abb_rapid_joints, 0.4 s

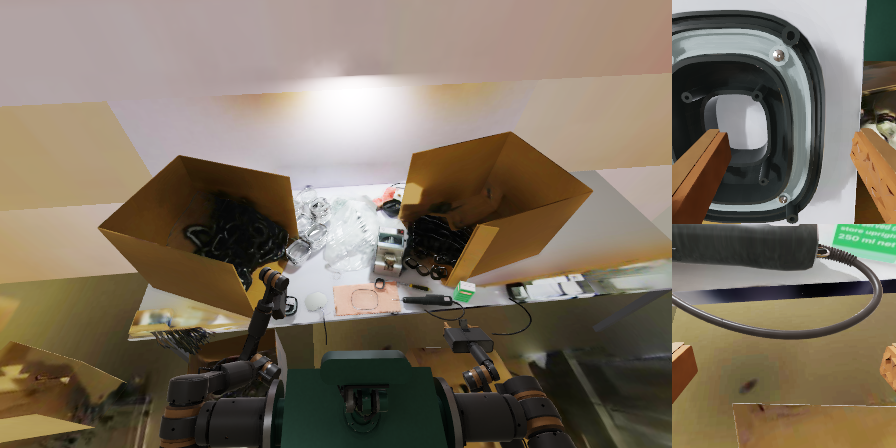R joints 76 -84 70 128 -18 -64 -158, 360 -431 50, 79 0 -61, 0 -100 0, 72. L joints -112 -104 117 -108 -3 131 57, 440 266 53, 1 -9 -100, -100 -1 -1, 46. Camera -108 50 1204, 66 -1 -75, -2 -100 -1
T_ROB_R: MoveAbsJ [76.1,-83.9,70.3,128.2,-17.6,-64.1,-158.5], vmax, fine, tool0;
T_ROB_R: g_MoveTo 72.0;
T_ROB_L: MoveAbsJ [-112.2,-104.2,117.2,-108.0,-3.5,131.0,56.8], vmax, fine, tool0;
T_ROB_L: g_MoveTo 46.3;

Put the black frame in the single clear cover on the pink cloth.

T_ROB_L: MoveAbsJ [-109.9,-102.8,117.4,-107.1,-3.2,127.8,57.6], vmax, fine, tool0;
T_ROB_L: g_MoveTo 43.6;
